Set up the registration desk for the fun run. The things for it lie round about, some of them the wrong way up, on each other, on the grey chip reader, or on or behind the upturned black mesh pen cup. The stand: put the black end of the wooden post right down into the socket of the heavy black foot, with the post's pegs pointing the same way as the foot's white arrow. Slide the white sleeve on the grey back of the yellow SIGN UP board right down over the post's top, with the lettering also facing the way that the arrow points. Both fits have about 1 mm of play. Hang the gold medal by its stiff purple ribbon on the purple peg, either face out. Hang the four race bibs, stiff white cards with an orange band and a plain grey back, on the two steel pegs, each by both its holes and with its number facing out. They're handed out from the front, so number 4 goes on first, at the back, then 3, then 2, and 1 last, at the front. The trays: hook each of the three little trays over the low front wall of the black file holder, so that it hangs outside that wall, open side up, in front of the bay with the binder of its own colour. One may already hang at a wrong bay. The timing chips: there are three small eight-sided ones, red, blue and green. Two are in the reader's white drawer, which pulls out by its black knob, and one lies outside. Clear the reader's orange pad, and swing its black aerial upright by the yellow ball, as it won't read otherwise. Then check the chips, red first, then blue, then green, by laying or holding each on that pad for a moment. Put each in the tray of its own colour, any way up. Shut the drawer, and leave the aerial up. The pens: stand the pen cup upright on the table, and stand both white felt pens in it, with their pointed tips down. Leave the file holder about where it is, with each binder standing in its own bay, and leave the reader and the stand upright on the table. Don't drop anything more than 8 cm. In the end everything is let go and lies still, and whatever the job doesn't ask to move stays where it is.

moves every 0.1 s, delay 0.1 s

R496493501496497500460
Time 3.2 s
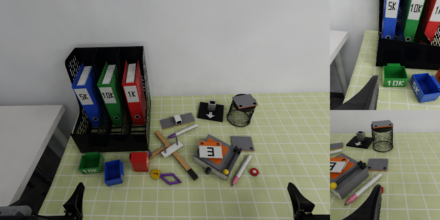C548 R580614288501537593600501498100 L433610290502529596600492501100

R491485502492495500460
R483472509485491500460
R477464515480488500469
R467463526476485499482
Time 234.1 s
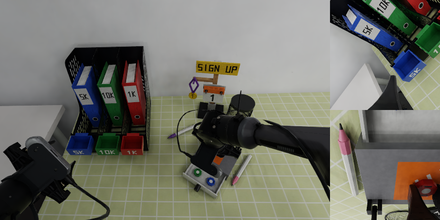C548 R535636327521593530420499559023 L434598304500553584558569456059

R449462511502483508500
R433466512502477510500
R422472509503472511500
R418475506503470511500
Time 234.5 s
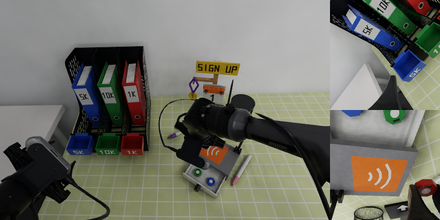C548 R517629330507594534410491543023 L434598304500553584558569456059

R416473502505470511500
R414470499506469512500
R418467494507470513500
R422466491508471513500
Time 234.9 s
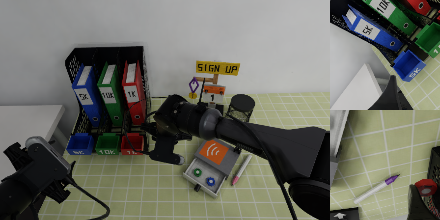C548 R490625331484592536403479511023 L434598304500553584558569456059

R438472491507477511500
R452477492507482508500
R473487496505489505500
R486493500503494504500
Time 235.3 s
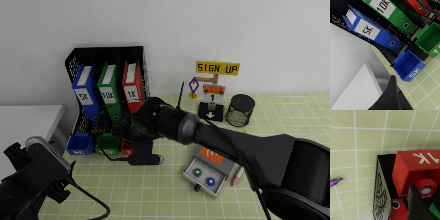C548 R470622328466588534406470485023 L434598304500553584558569456059

R494491502502498503500
R498489502
R500488501
R501487501
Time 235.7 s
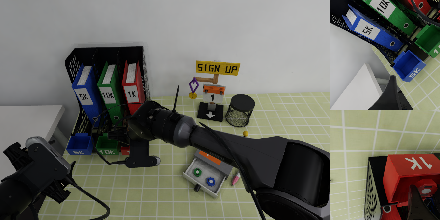C548 R467623328464587534407468482023 L434598304500553584558569456059

R501487501
R501487502
R501488501
R500488501
R500490501
R500492501
R500496500
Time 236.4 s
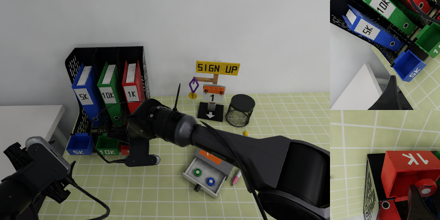C548 R467621328463586535407468481023 L434598304500553584558569456059

hold
hold
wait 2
R501502502499501499500
R502503503497502498500
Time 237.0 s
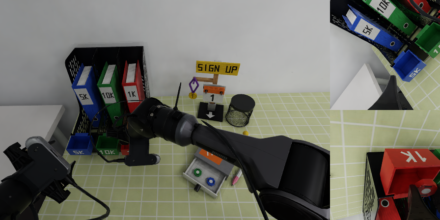C548 R467620328463586535407468481023 L434598304500553584558569456059

R502509503498501498500
R502519503498501498500
R501525503
R501527503
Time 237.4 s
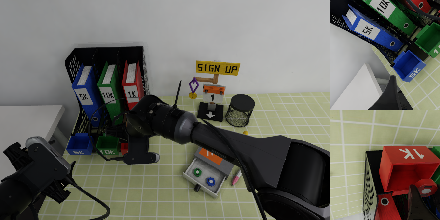C548 R467620328463586535407468482023 L434598304500553584558569456059

R501524503
R501521503
R501516503
R502514502
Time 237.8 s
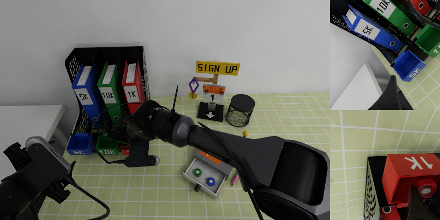C548 R466624329464587534407468482023 L434598304500553584558569456059

R502512502
R502511502
R502511502
R502511502
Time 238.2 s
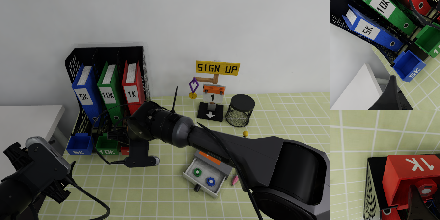C548 R466624329464587534407468482023 L434598304500553584558569456059

R502510502499501499514
R502506501499501499509
R501503501
hold
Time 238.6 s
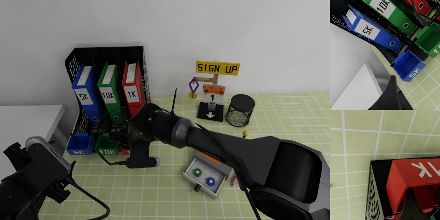C548 R467627329465587534407469482033 L434598304500553584558569456059

hold
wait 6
R504489495
R508478491
R521465491499504502500
